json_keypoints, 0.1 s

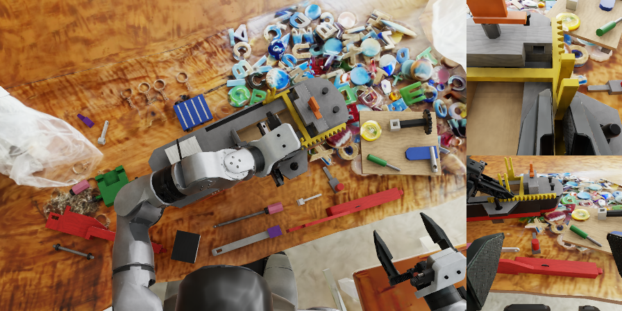R 164 -279 152, 89 37 -25, 38 -93 -3, 82. L 319 -120 85, 40 -76 -51, -88 -47 0, 6. Camera 117 -2 846, 23 1 -97, 4 -100 0
{"right": {"points": [56.8, -324.0, 181.8, 144.7, -231.8, 153.7, 183.4, -326.4, 150.5]}, "left": {"points": [270.7, -29.0, 147.2, 307.0, -126.2, 85.5, 330.0, -114.0, 85.4]}}

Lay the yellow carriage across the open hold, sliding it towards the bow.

{"right": {"points": [56.8, -324.0, 181.9, 144.7, -231.8, 153.8, 183.4, -326.4, 150.6]}, "left": {"points": [271.4, -36.4, 155.1, 310.6, -133.2, 95.1, 328.4, -124.1, 95.4]}}
